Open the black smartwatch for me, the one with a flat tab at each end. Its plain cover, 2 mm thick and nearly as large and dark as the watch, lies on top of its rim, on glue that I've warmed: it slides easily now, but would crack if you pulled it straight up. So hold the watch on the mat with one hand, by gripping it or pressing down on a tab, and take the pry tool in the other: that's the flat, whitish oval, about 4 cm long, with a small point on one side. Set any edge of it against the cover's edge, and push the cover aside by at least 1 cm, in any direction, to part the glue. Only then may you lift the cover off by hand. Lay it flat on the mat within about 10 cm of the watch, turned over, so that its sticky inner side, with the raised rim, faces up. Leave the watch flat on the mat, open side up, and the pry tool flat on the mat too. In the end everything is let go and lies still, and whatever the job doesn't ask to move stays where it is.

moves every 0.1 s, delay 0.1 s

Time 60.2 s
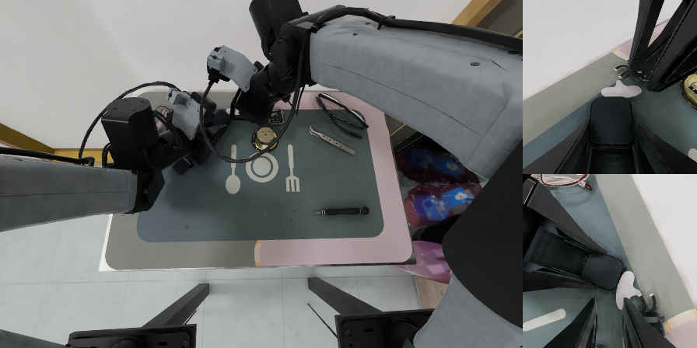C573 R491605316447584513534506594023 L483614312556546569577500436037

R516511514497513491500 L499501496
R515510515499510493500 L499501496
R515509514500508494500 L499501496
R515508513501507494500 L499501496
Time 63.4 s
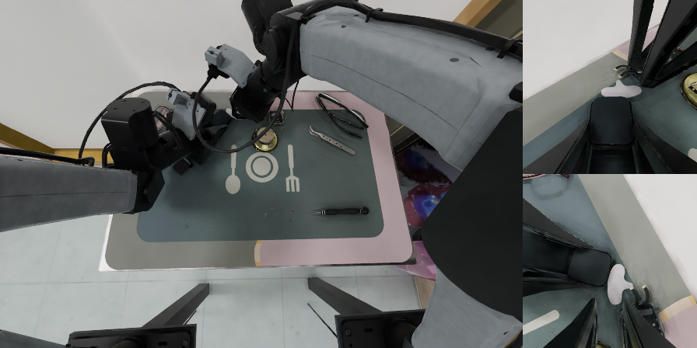C573 R493607318455588513542508590023 L483614312556546569577500436037

R509507510503499495500 L496500496
R508507509503499495500 L496499496
R508507508502499495500 L496499496
R508506507502500496500 L496499496
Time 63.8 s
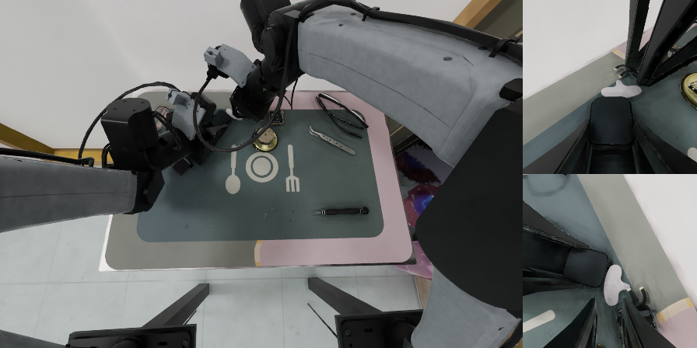C573 R493608318456589513541506591023 L482614312556546569577500436037

R508506508502500496500 L496499497
R508506508502501496500 L496499497
R508506508502501496500 L496499497
R509506507502501497500 L496499497
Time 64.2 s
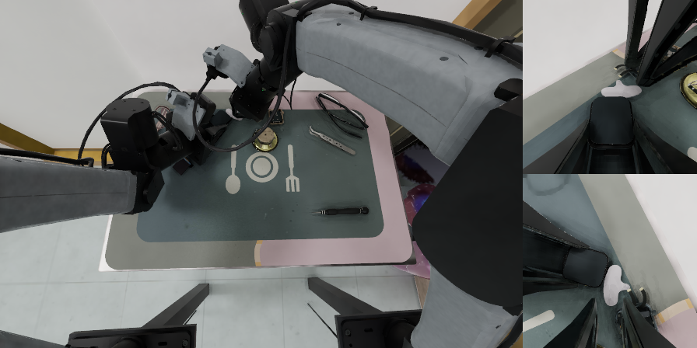C573 R493608318457589513540506591023 L482614312556546569577500436037

R509506507502501497500 L496499497
R509506507502501497500 L496499497
R509506507502501497500 L496499497
R509506507502501497500 L496499497
R509506507502501497500 L496499497
R509506507502501497500 L496499497
R508505506501501497500 L496499497
R506505505 L496499497
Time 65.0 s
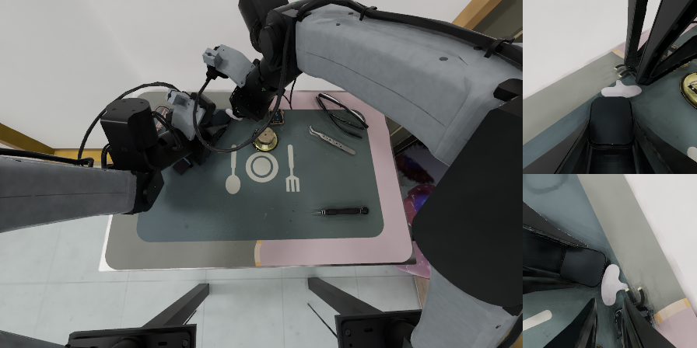C573 R493608319458590514540504592023 L482614312556546569577500436037

R504504503 L496499497
R503501503 L496499497
R502498503 L496499497
R502498503 L496499497
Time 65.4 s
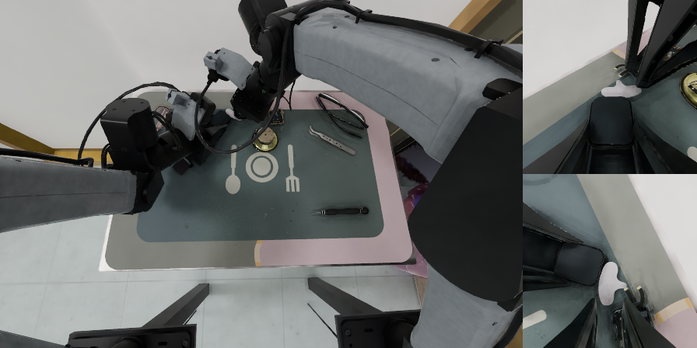C573 R494610319459590514540504592023 L482614312556546569577500436037

R502498503 L496499497
R502498503 L496499497
R502498503 L496499497
R502499503 L496499497
R502499502 L496499497
R502500501 L496499497
R503501501 L496499497
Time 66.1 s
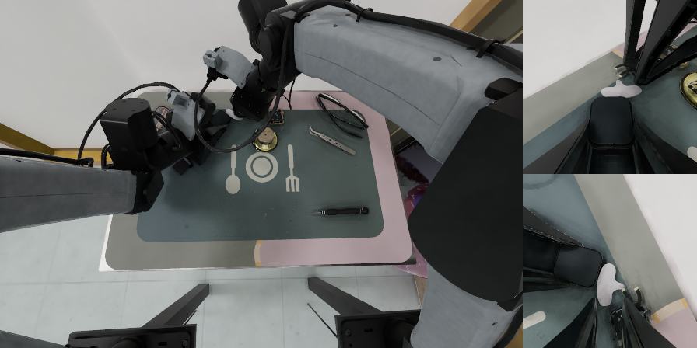C573 R493609319459590515540503592023 L482614312556546568577500436037

R503501501 L496499497
R499501499500499500495 L496498497
R496501497499499501495 L496497496
R496501497499499501494 L496497496
R495501495 L496497497
R493501494499498501500 L497497497
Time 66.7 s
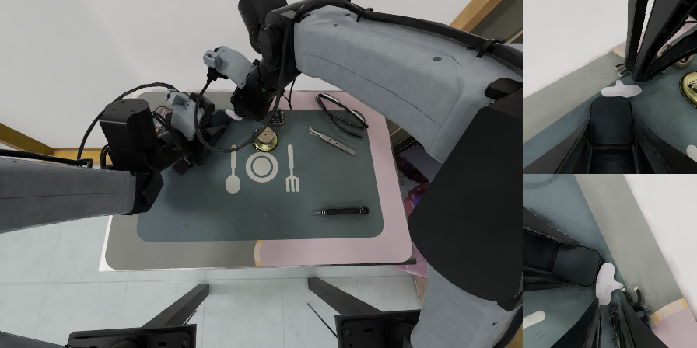C573 R494609319459590515540503592017 L482614312556546569577500436037

R491500493499497502500 L497497497
R491500493499497502500 L497497497
R492500493498498502500 L497497497
R493501494 L497497498
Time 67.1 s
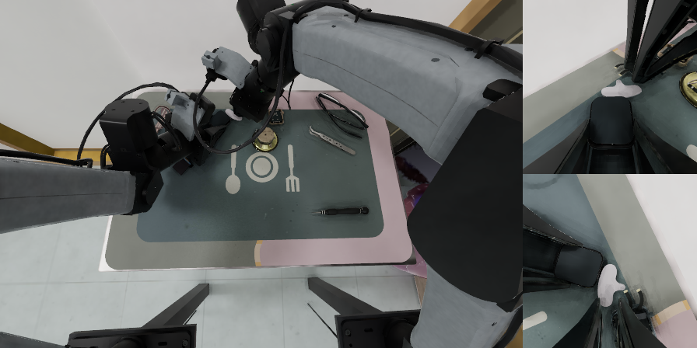C573 R493609319459590514539503592016 L482614311556546569577500437037

R495501495 L498497499
R496500496 L499498500
R497501497499499501500 L499498500
R497501497 L499498501
R498500497 L499498500
R497501497 L499498500
R497501497 L499498500
R497501497 L499498501
R497501497 L499498501
R497501497 L499498501
R498501497 L499498501
R498501497 L499498501
R497500497 L499498501
R498501497
R497501497
R497501497
R498501497
R497500497
R497501497
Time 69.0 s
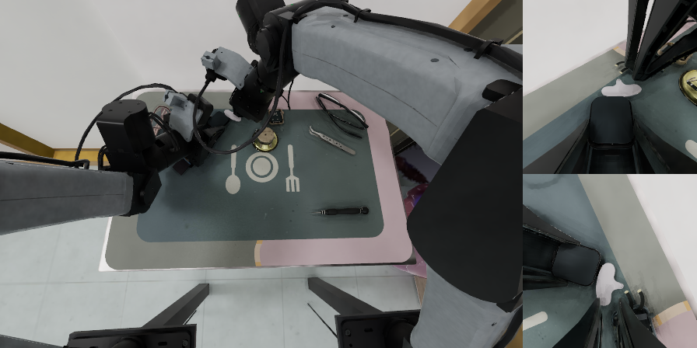C573 R493609319459590514539503592016 L481614311556547568577500437037

R497501497
R498501497
R497501497
R497501497
R497501497
R498501497
R498501497
R497501497
R497500497
R498501497
R497501497499499501506
R496501496499498501506
R495502495499497501500
R494502495500496500500
R494503495499497500500
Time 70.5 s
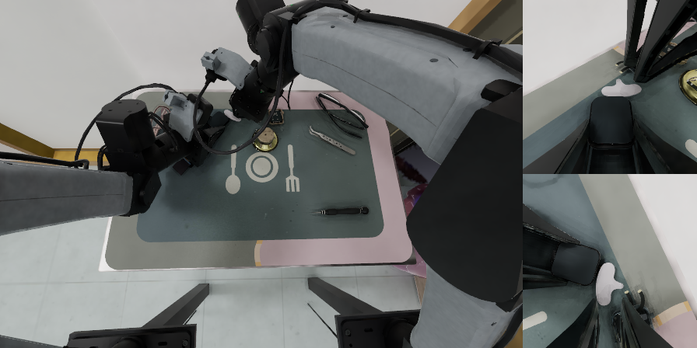C573 R493609319459590514538503592021 L481614311556547568577500437037

R495504495
R496504497
R497503498
R497504498498499501500
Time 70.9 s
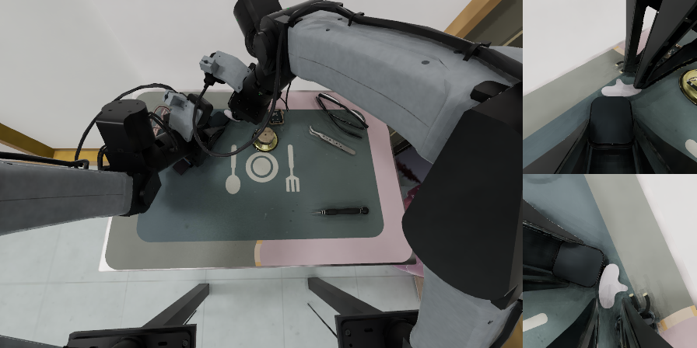C573 R492611318459590513537503593021 L481614311556547568577500437037

R497504498
R497502498
R497499498
R497498498
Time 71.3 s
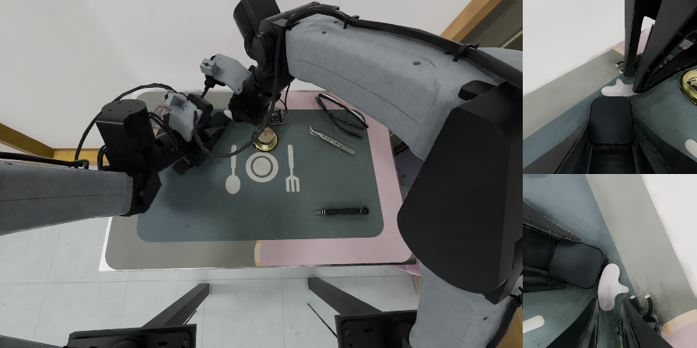C573 R492612318460591512537504593021 L481614311556547568577500437037

R497498498
R497498498
R497498498
R497498498
R497498498
R498498499
hold
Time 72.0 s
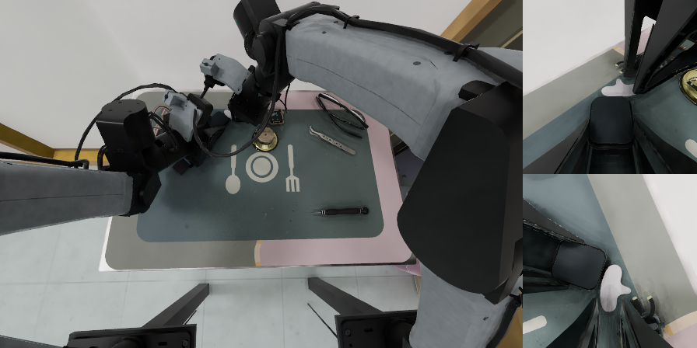C573 R492612318459590511536505593021 L481614311556547568577500437037

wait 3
R500501500
R500503500
R499504500
R499505500
R500505500
R499506500
R499505500
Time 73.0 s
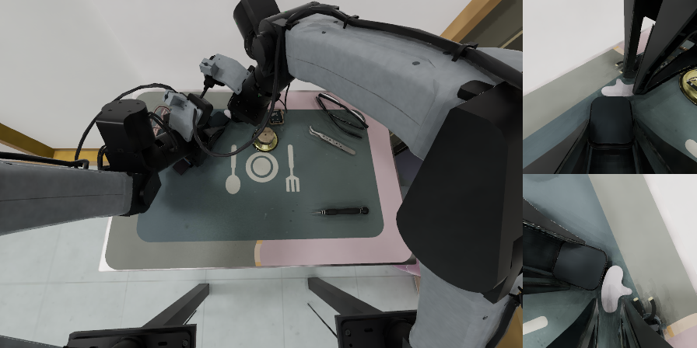C573 R492612318459590511536505593021 L481614311556547568577500437037

R500506500
R500506500
R500507499
R500507499
R500508498
R500509498
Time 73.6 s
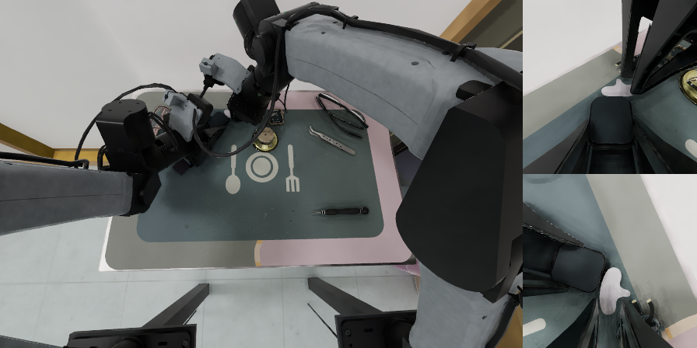C573 R491612318458590512536504593021 L481614311556547568577500437037

R500509498
R501510497
R501510497
R501510497
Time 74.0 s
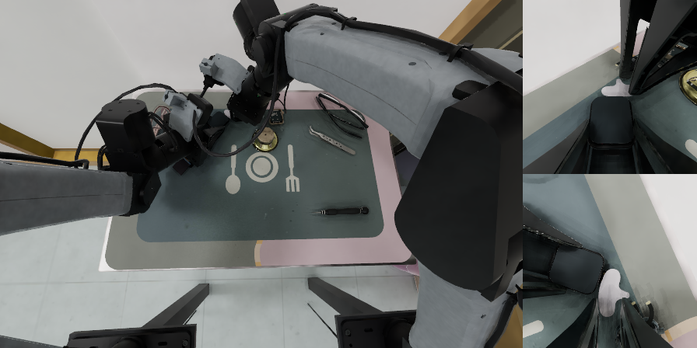C573 R491612319458590512536504593021 L481614311556547568577500437037

R501511496
R502511496
R502511496
R502510496
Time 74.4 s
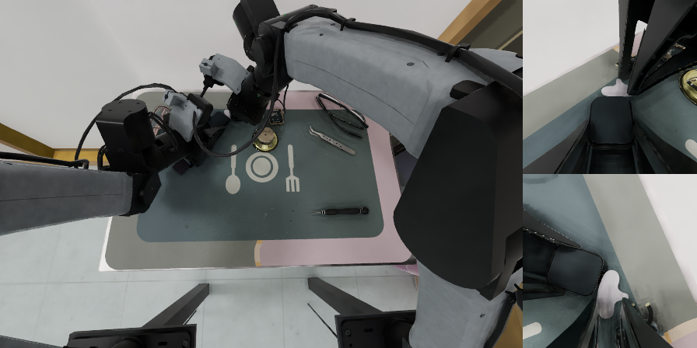C573 R491613319458590512536504593021 L481614311556547568577500437037

R502510496
R502510495
R502510495
R502510495
R502510495
R502510495
R502509496
R501508496
R502508496
R502507496
R501507496
R501507496
R501507496
R501507496
R501507496
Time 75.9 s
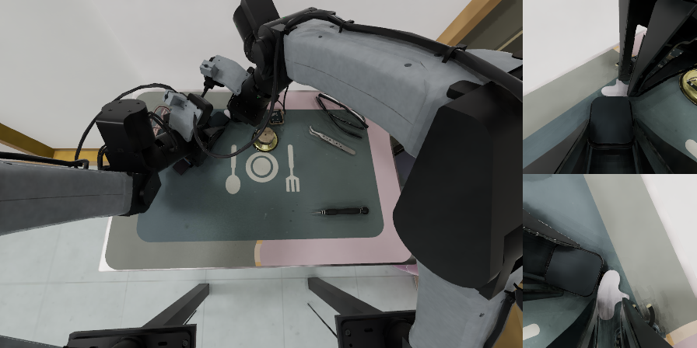C573 R491614319458590512536504593021 L481614311556547568577500437037

R501506497
R501505497
R502505497
R502505497
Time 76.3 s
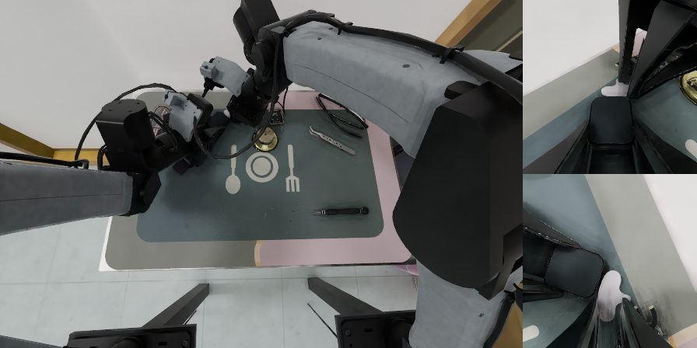C573 R491614319458590512536504593021 L481614311556547568577500437037

R502505497
R502499498499501499500
R501493500500502500500
R501492499499504500500
R502491497498505500500
R502491497497506500500
R503491496496507499500
R502493497497506499500
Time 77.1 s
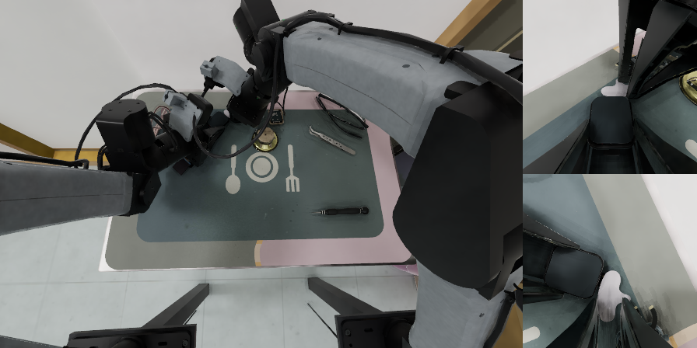C573 R491614319457590512537505593021 L481614311556547568577500437037

R502495498498505499500
R502496499499503499500
R502497499
R502497499
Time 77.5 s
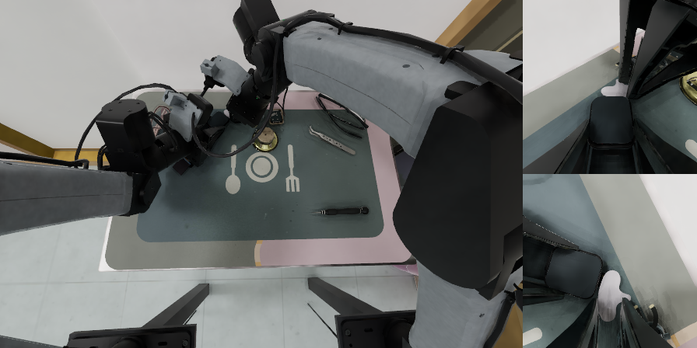C573 R491614318458590512539506592021 L481614311556547568577500437037

R502497498
R502497498499502499500
R502497498499502499500
R502498498498502499500
R502497498498502499500
R502497498
R502497499
R502497499
R502497499
R502497499
R502497499
R501497499
R501497500
R501497501
R501497501
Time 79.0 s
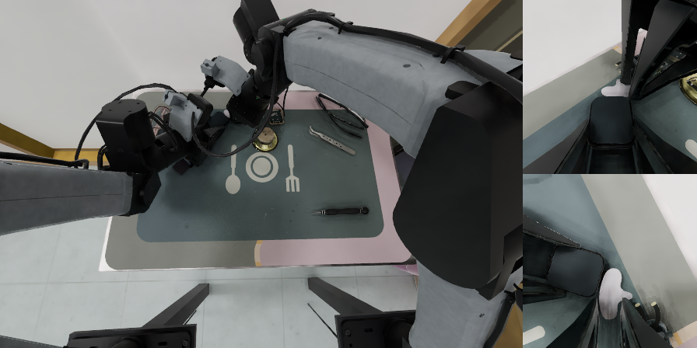C573 R491614318458590511540508591021 L481614311556547568577500437037

R501497501
R501497501
R501497501
R501497501
R501497501
R501497501
R501497501
R500499501501501500495
R500501500500500500495
R500502500500500499490
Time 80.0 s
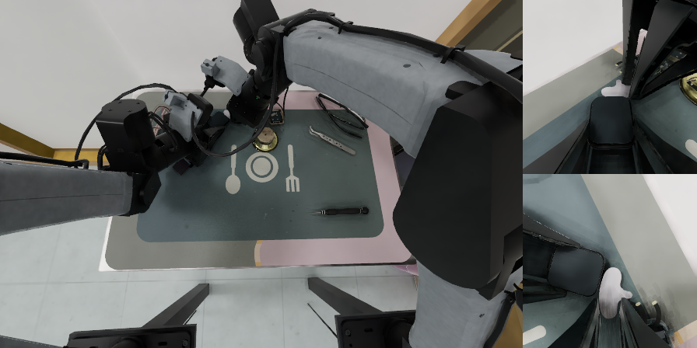C573 R491614318458590511541508591019 L481614311556547568577500437037

R500501500500499499492
R500502501501499500493
R500502501501499500494
R499502501501499500495
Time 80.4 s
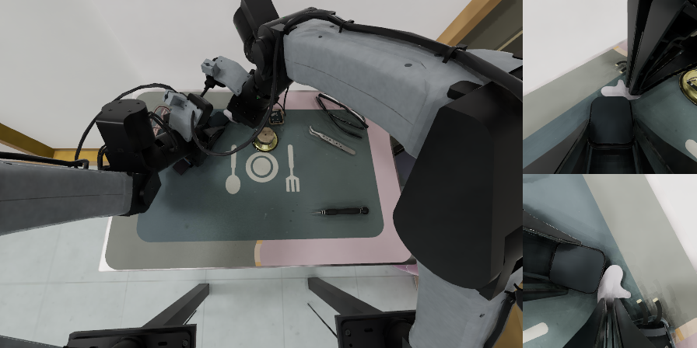C573 R492614317459590510541509591007 L481614311556547568577500437037

R499503500
R498503499
R498503499
R499503500
R499503500
R499503500
R498503500
R498503500
R498503499
R499503500
R499503500
R499503500
R499503500
R499503500
R499503499
R499503499
R499503499
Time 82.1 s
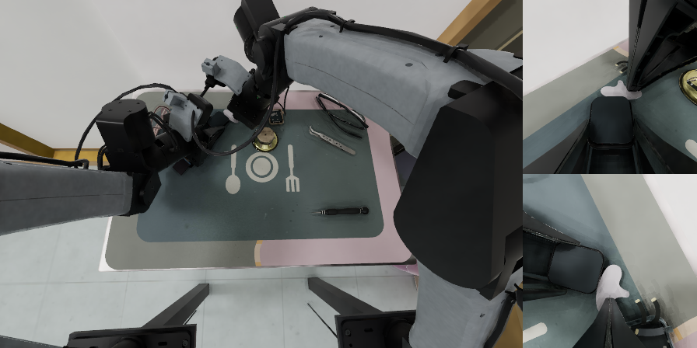C573 R492614318459590510541508591000 L481614311556547568577500437037

R499503499
R499503499
R500503499
R500502499500500500500
R501504498500501500500
R502505497501502499500
R504505494501504499500
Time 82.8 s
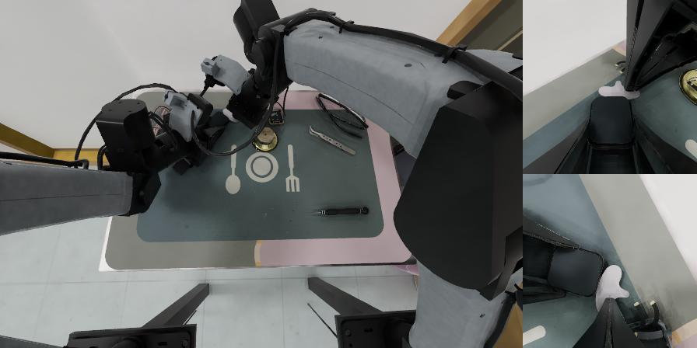C573 R491614318458590512541508591000 L481614311556547568577500437037

R506506493500505498500
R507506491500505497500
R508506490499506496500
R509507490499506496500
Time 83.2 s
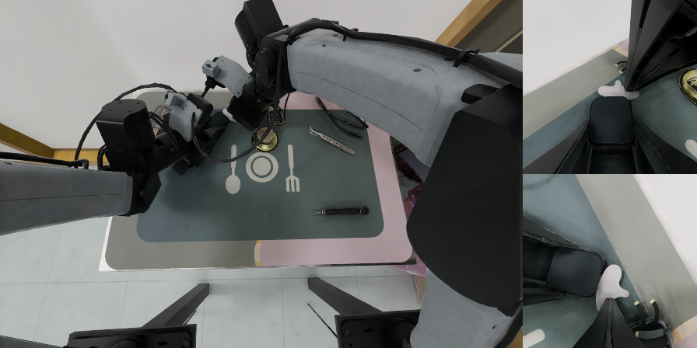C573 R491613318457589516543505590000 L481614311556547568577500437037

R509508490499506496500
R510508491500507496500
R510508490499507496500
R511508489499507496500
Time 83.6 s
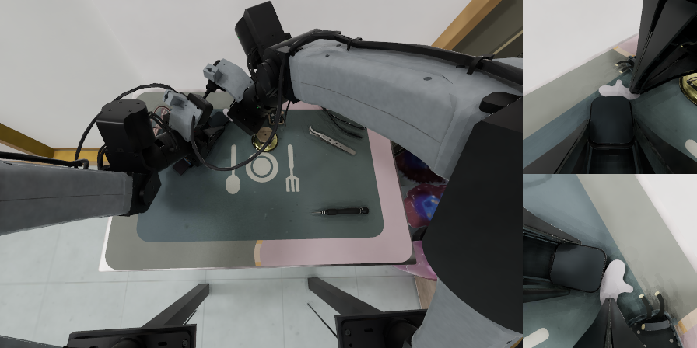C573 R492614316458588520547503588000 L481614311556547568577500437037

R510508491499506496500
R510508491499506496500
R510508493498505496500
R510508493498505496500
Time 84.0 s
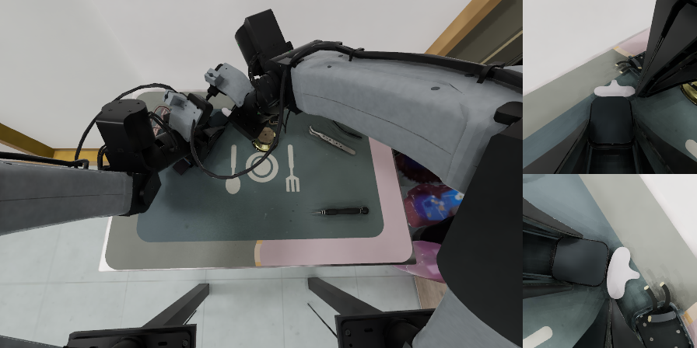C573 R492614315459588523551501586000 L481614311556547568577500437037

R510508494498504496500
R510508494498503496500
R510509494497503496500
R509509495497503496500
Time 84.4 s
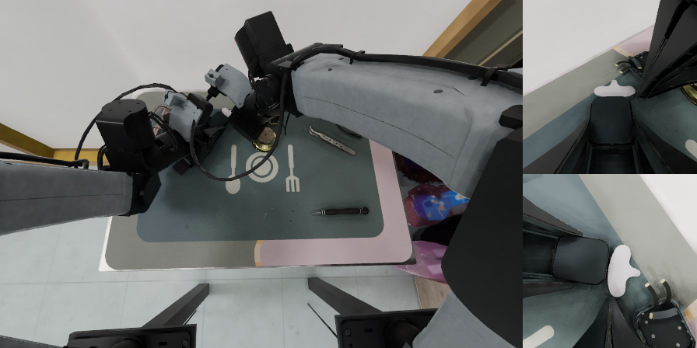C573 R493614315459588524551501586000 L481614311556547568577500437037

R500500500500500500500
hold
hold
R502501500
hold
hold
R502501500
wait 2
R501490500 L500500500500500500524
R501480500 L500499500500500500524
R505466498501500501500 L500499500500500500514
R509453497504500503500
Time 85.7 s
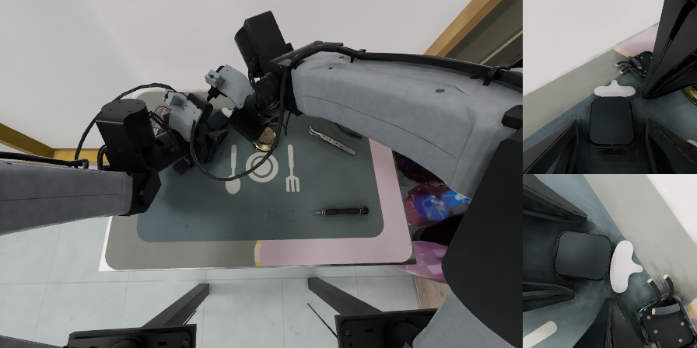C573 R494614313461589521552502586000 L481614311556547568577500437060

R506452502507500505500
R513453497509500507529
R523461489509499508529
R523468490507499508516
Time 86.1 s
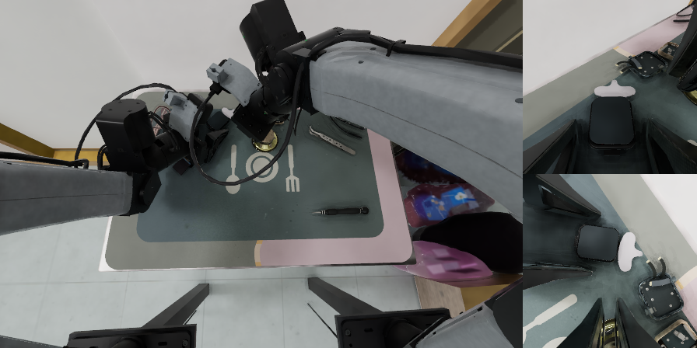C573 R497606309460589523552501585021 L481614311556547568577500437060

R523467488508498510500
R522467485510497511500
R519470485508497510500
R518473482509497511500
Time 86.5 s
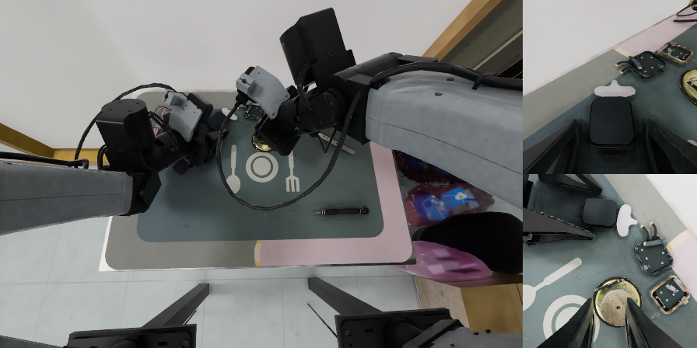C573 R506602303455585528553500585029 L481614311556547568577500437060

R518478478510497513500
R516482478507497511500
R515485477507496512500 L501498501499500501500
R514487475509496513500 L502498503498500502500
